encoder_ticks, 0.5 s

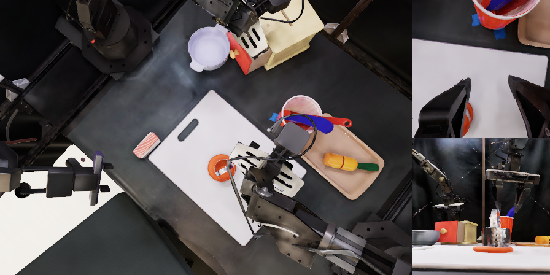R joints 12 12 12 -31 71 105, 9 -65 116, 49 8 -87, 17 -99 1, 47. L joints 25 2 33 33 40 -67, 228 157 80, 44 -15 -89, 34 94 1, 36. Camera -106 10 705, 8 10 -99, 66 -75 -2
2189,2188,2180,1696,2857,3248,47,2327,2067,2422,2418,2507,1289,36

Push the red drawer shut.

2189,2188,2180,1696,2857,3248,47,2328,2067,2422,2415,2512,1289,51
